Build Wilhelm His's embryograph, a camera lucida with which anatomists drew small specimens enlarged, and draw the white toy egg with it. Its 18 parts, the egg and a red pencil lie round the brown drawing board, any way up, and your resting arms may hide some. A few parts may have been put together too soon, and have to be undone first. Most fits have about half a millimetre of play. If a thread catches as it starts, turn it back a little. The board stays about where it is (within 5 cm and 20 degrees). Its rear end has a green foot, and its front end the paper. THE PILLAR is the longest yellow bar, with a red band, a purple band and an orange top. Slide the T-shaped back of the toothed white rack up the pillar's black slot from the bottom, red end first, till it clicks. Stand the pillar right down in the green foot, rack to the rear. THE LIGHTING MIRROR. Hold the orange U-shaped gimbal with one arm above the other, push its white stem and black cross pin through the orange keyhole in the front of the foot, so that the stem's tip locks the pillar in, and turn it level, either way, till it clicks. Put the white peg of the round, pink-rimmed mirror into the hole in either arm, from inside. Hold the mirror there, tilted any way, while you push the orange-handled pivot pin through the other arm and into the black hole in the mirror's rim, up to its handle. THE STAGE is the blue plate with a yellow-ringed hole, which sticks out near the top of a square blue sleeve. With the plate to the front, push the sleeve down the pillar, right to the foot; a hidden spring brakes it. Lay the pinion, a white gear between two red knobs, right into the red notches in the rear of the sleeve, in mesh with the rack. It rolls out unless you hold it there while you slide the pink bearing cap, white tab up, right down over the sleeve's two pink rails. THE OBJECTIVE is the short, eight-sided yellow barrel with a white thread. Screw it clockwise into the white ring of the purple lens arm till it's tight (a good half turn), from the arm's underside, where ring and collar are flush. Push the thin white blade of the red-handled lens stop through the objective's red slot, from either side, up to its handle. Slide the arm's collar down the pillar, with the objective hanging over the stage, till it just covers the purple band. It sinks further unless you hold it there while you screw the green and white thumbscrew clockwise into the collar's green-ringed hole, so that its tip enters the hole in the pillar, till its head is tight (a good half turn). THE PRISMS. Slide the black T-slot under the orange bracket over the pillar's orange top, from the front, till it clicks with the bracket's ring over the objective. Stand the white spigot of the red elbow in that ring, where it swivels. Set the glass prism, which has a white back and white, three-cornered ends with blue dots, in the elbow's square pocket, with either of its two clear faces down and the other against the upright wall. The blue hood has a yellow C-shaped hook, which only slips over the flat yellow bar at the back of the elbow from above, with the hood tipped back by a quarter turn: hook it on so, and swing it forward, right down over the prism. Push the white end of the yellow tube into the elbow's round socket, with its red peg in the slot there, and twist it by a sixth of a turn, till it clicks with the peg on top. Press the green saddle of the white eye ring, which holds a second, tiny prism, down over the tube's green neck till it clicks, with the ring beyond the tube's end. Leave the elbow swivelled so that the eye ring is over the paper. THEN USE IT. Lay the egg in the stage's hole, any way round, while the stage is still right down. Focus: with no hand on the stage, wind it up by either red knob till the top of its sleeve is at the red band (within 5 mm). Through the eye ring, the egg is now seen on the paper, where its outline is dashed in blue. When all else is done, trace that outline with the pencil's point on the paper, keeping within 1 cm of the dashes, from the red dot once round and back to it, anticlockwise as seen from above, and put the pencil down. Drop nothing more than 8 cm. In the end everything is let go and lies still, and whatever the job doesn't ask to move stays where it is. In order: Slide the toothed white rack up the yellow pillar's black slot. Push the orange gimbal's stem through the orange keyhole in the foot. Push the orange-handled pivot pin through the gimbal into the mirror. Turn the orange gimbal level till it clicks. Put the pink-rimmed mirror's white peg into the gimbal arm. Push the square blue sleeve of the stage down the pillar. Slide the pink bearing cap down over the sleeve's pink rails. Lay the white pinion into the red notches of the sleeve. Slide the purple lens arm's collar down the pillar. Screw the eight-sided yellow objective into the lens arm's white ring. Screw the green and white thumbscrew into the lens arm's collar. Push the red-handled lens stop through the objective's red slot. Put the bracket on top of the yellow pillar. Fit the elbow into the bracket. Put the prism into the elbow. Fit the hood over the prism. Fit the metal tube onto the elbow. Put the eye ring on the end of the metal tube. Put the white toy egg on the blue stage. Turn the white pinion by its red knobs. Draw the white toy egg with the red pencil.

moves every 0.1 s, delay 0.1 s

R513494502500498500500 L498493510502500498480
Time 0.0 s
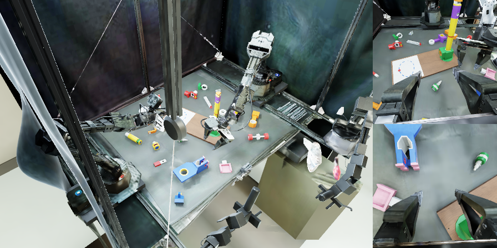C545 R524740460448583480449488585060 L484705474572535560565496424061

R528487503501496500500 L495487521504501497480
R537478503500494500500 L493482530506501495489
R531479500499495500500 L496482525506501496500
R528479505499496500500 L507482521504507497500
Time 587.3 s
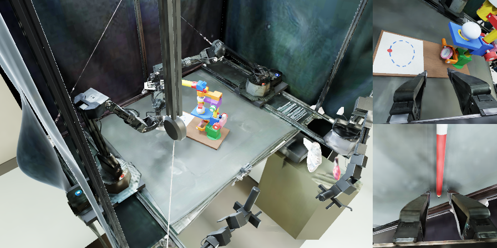C545 R460752566498597526401500490029 L490727486565546560576457451038

L503502500
L502502499
hold
hold
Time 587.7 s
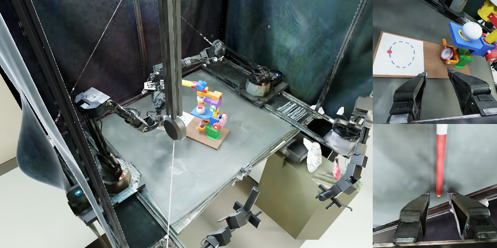C545 R460752566498597526401500490029 L490728487565546560576458450038

hold
hold
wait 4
R499500500500500500471
R500501501500500500471
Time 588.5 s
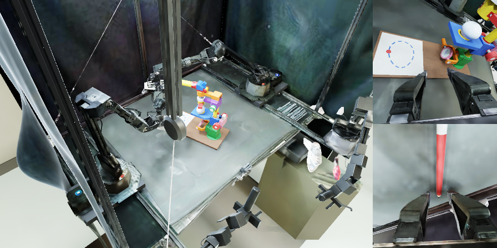C545 R460752566498597526401500490023 L491728486565547560576458450038

R499501500500500500485
R500501500500500500494
R500501500500500500494
R499500500500500500494
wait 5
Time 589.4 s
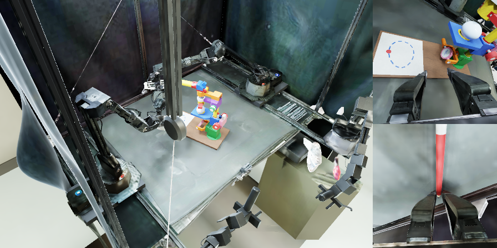C545 R459751566497597526401500490007 L491728486565547560576458450038

hold
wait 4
R502487500500501499494
R504475500
R502466501
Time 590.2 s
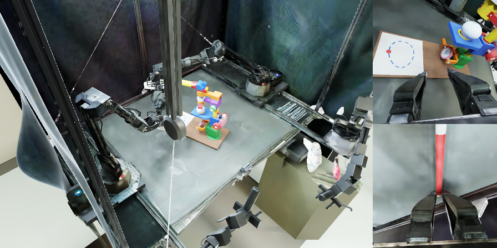C545 R460751566499597526400502491007 L491728486565547560576458450038

R498457501
R505466491492500499494
R513478482485500496494
R518485476480500494494
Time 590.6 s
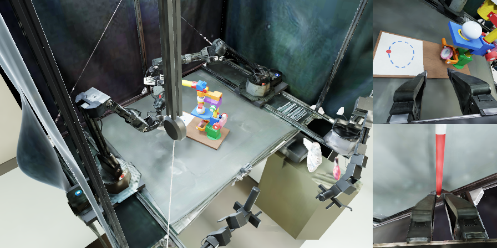C545 R462743564502598521401505490007 L491728487565547560576458450038

R521488474479499493494
R522489473479499493494
R522488471479499494494
R522487470478499494494
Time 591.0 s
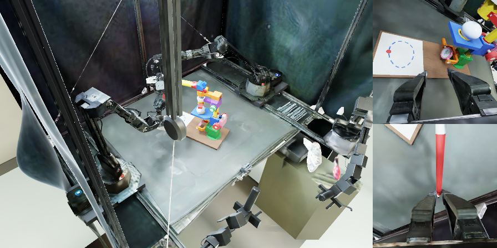C545 R468741555511599497401510487007 L491728487565547560576458450038

R521486470478498494494
R520484471478498494494
R519483470478498495494
R517483471477499496494
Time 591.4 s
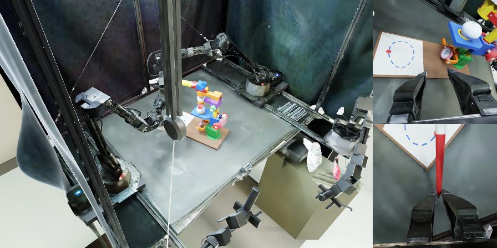C545 R475738544518594473403514481007 L491728487565547560576458450038

R516482471477500497494
R515482473477500497494
R513482473477500498494
R511483475477502498494
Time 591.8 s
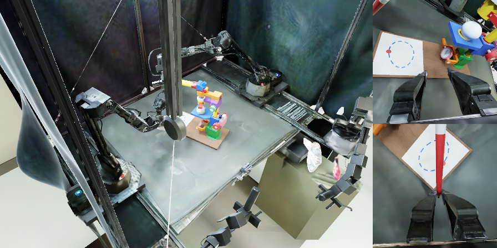C545 R479734534523583449404512477007 L491728487565547560576458450038

R509484476477503499494
R507487478477504499494
R504489479477506500494
R502494481477508500494
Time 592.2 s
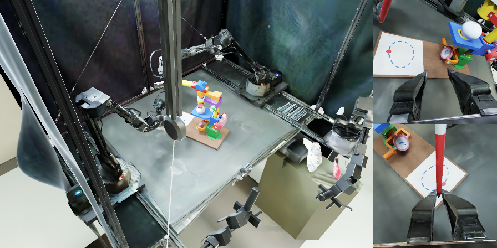C545 R482731526522566428403507476007 L491728487565547560576458450038

R500496483478510500494
R498498487479512499494
R497501489480513499494
R495506492481515499494
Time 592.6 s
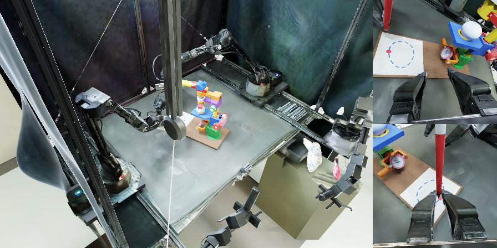C545 R481730520513546412401500486007 L491728487565547560576458450038

R494512495482516498494
R496517498488511497494
R500517499493506497494
R502515500497503497494
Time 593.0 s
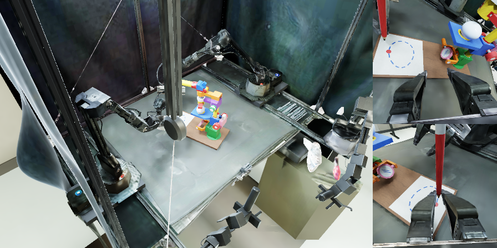C545 R479734518500531405400497500007 L491728487565547560576458450038

R502512500498502497494
R502512500498502498494
R503511500498502498494
R503512500498502497494
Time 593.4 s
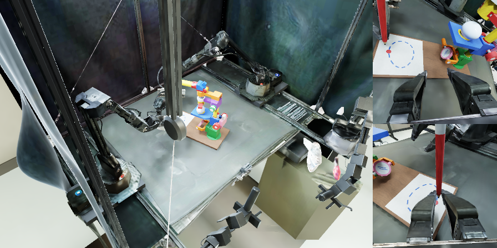C545 R479737518498530405400497501007 L491728487565547560576458450038

R503511500498501497494
R503507500498501498494
R502504500
R502502500498501498494
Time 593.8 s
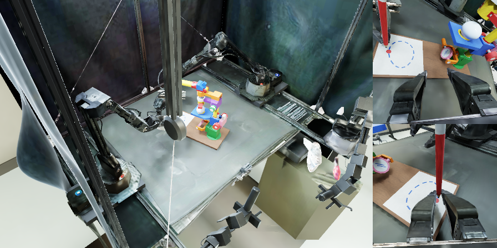C545 R479740518498529404400498501007 L491728487565547560576458450038

R503502500498501497494
R502502501
R502501501
R502502501
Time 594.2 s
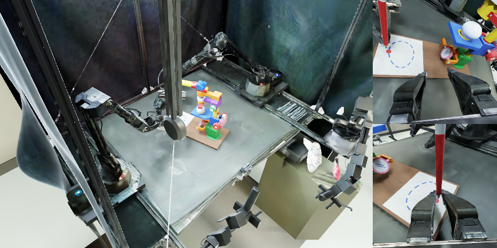C545 R479740518498528404400498501007 L491728487565547560576458450038

R502501500
R502501500
hold
hold
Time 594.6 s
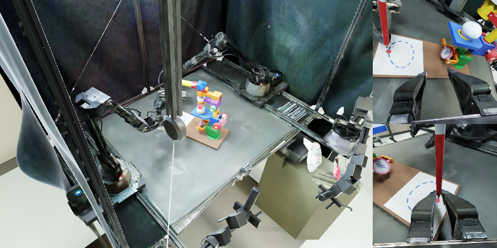C545 R480740518498528404400500502007 L491728487565547560576458450038

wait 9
R501502498
R502505497
R501507497499500499494
R501508496
R501506496
R500504497
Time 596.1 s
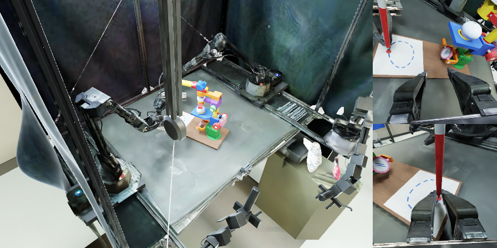C545 R480743518498527404400502503007 L491728487565547560576458450038

R499503498
R500503498
R499503498
R499503498
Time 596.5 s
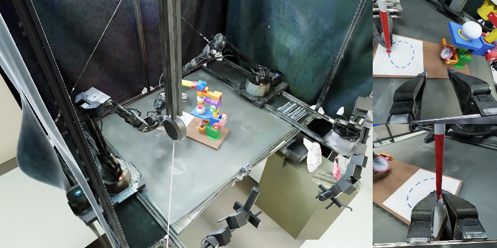C545 R480744518498526404400503503007 L491728487565547560576458450038

R499503498
R500503497
R500504498
R500504498
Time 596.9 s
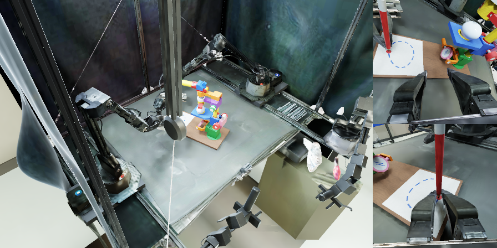C545 R480744518498526403400502503007 L491728487565547560576458450038

R500502498
R500503498
R500503498
R500502499
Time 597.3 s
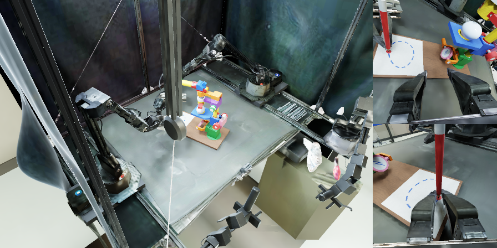C545 R480744517498526403400501503007 L491728487565547560576458450038

R501503499
R501502499
R501503499
R501502499
R501503499
R501502499
R501501498
R501500497
R500500493
R499501488
R498501485
R499501484
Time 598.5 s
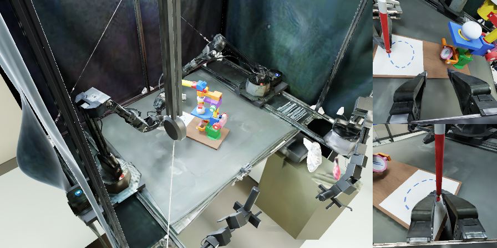C545 R479744516497526404400500503007 L491728487565547560576458450038

R500500488
R501501488
R501501488
R501501487
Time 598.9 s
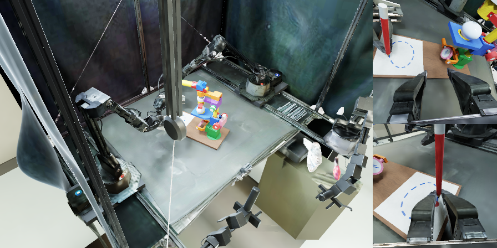C545 R478744513497526404400500503007 L491728487565547560576458450038

R502501487
R502501486
R502501488
R502501491
